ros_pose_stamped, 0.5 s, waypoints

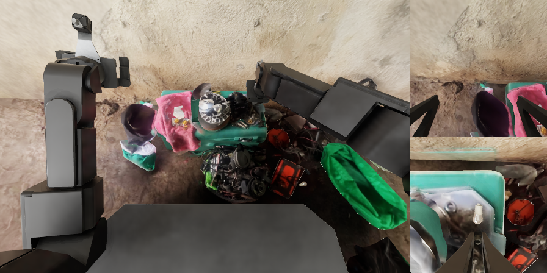R 672 -165 229, 21 0 -98, -3 -100 0, 10. L 616 285 440, 86 12 -49, 5 -99 -16, 99. Base. Camera 216 25 760, 50 0 -87, 0 -100 0
right_pose: {position: {x: 0.6724, y: -0.1652, z: 0.2289}, orientation: {x: -0.994, y: 0.015, z: -0.107, w: 0.001}}
right_gripper: {position: 0.0103}
left_pose: {position: {x: 0.6156, y: 0.2855, z: 0.4399}, orientation: {x: -0.863, y: 0.021, z: -0.498, w: 0.083}}
left_gripper: {position: 0.0994}
base: {forward: 0.0000, left: 0.0000, turn_left: 0.000}

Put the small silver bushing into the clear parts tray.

right_pose: {position: {x: 0.6712, y: -0.1650, z: 0.2198}, orientation: {x: -0.994, y: 0.015, z: -0.105, w: 0.000}}
right_gripper: {position: 0.0047}
left_pose: {position: {x: 0.6156, y: 0.2853, z: 0.4397}, orientation: {x: -0.863, y: 0.021, z: -0.498, w: 0.083}}
